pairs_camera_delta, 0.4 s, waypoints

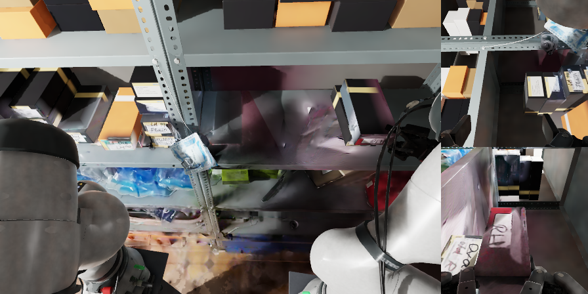R 526 -43 843, -82 -44 37, -5 -59 -81, 55. L -418 -10 598, 68 -62 40, 5 58 81, 88. Camera 796, -5 -59 -81

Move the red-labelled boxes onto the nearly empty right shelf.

R: position x=+2 y=+1 z=+4 rotation rx=-0.3 ry=-0.4 rz=+0.1 grip=-40 | L: position x=+0 y=-1 z=+0 rotation rx=-0.2 ry=+0.2 rz=+0.5 grip=+1
